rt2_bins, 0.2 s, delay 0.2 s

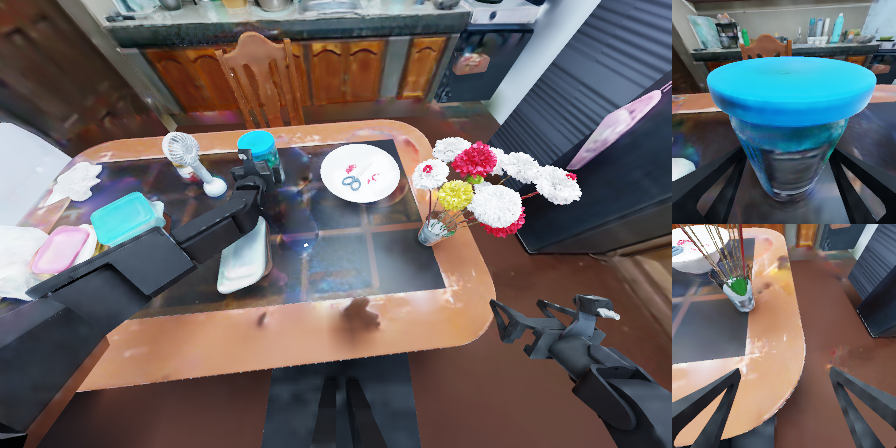R 270 -363 101, 79 0 -62, 0 -100 0, 99. L 677 269 94, 97 6 -24, 6 -100 -1, 90. Base. Camera 216 27 533, 50 0 -87, 1 -100 0

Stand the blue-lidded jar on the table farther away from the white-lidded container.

0 128 128 128 128 128 128 2 133 132 127 128 128 131 41 128 128 128
